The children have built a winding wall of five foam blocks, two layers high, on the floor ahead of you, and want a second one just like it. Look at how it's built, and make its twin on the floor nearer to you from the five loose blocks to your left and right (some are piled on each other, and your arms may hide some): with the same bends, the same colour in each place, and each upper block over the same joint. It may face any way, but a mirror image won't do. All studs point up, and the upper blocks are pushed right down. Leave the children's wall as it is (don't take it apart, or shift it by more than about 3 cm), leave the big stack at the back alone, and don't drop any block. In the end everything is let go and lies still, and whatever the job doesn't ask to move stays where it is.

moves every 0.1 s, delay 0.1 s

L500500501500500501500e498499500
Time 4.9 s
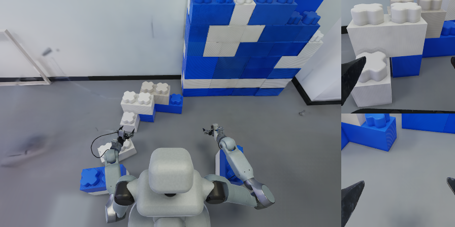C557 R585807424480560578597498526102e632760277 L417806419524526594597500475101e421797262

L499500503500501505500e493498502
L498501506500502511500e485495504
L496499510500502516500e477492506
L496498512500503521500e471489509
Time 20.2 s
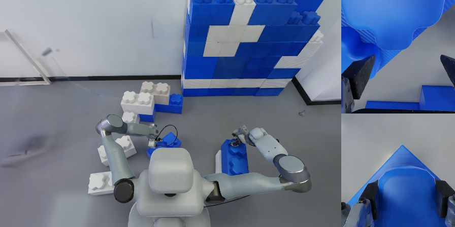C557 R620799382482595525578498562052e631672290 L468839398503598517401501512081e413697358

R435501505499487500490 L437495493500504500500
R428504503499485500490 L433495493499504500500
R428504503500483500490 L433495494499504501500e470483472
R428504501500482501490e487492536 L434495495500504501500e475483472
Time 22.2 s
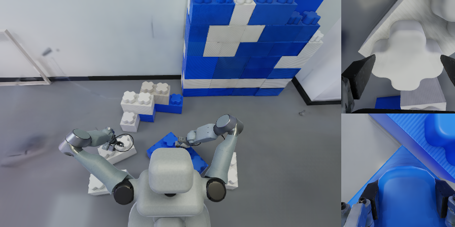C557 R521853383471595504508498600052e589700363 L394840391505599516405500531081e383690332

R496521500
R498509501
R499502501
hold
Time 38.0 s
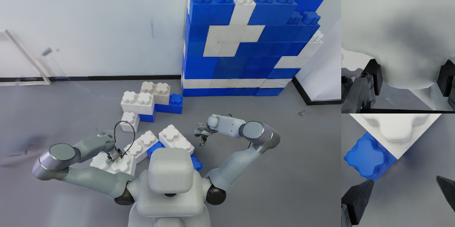C557 R566798383482598502506499600081e605657324 L415800351501600499420500440052e394654301

R571490504 L552498537500520500490
R566491503 L554499539501521501490
R562492503 L554500538501520500490
R548500503 L554499538500520500490
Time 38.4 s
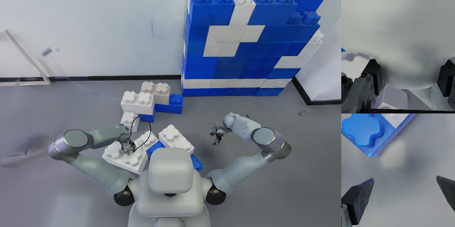C557 R591794384482598503507499600081e612658317 L436800366500600499406500465052e402656319

R537508503 L554499539500520500490e543501545
R521512500 L555499542501520500490e545502542
R513514498 L553499542501518500490
R506509499 L551499543501515500490
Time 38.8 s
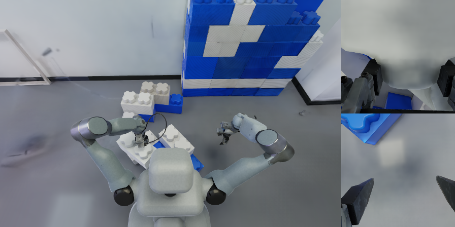C557 R600798385483598504508498600081e615661316 L458800380500600498400500493052e417658337

R504504499 L550499543501514500490
R504500500 L541504536501510499490
R504500500 L531509529502506499490
R504500500 L516512517e501521517
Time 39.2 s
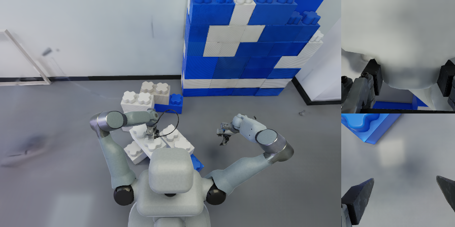C557 R600799385483598503508498600081e616662316 L474801393500600499400500508052e428663347

R502500500 L509512509e492521514
L503508504
L502502502
L500499503
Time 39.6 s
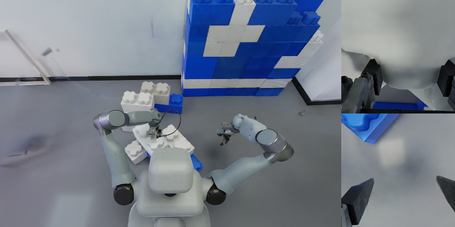C557 R600799385483598503508498600081e616662316 L477805395500600499400500509052e428668351

L500499503
L500499503
L500499503
L500499503
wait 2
